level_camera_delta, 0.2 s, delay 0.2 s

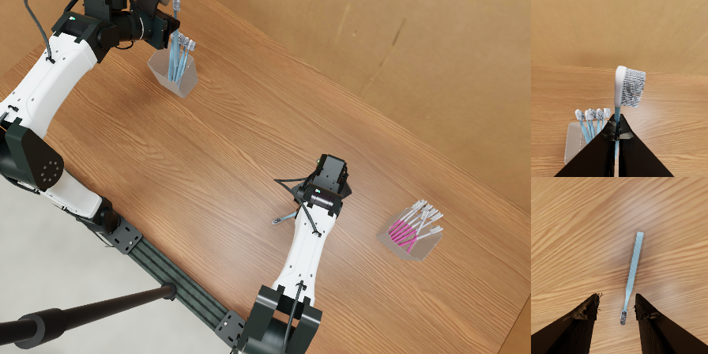R 123 854 164, 6 98 21, 49 16 -86, 35. L -209 668 551, 54 62 56, 77 -11 -63, 5. Camera 946, 1 97 26, 100 -1 0

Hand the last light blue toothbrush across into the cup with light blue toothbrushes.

R521515503487513500501 L458501531515492501495
